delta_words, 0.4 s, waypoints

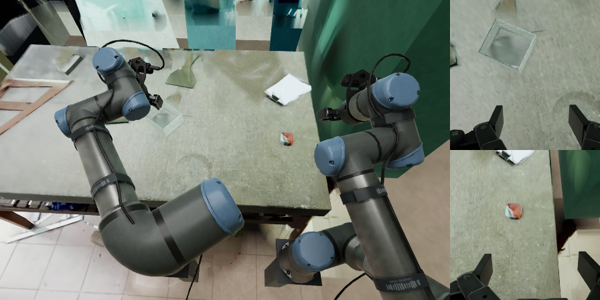R 354 630 514, 2 88 48, 100 1 -6, 87. L -296 704 651, 5 93 36, 97 3 -24, 70. Camera 1050, -1 84 54, 100 1 0

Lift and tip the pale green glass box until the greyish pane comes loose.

L left 41 down 100 away 118 tipnear 10 cw 12 tipleft 4 close 17
